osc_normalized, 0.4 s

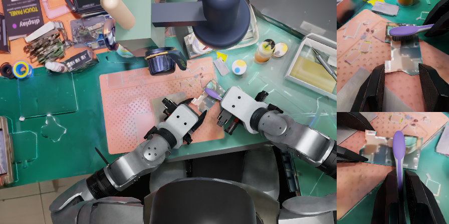R 201 -29 17, 38 61 -70, 83 -55 -2, 7. L 191 30 12, 60 -54 -59, -68 -73 -2, 35. Camera 154 -12 865, 3 13 -99, 0 -99 -13

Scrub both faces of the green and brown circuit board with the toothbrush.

[0.034, -0.030, -0.001, 0.000, 0.000, 0.000, 1.00, 0.000, 0.000, 0.000, 0.000, 0.000, 0.000, 1.00]
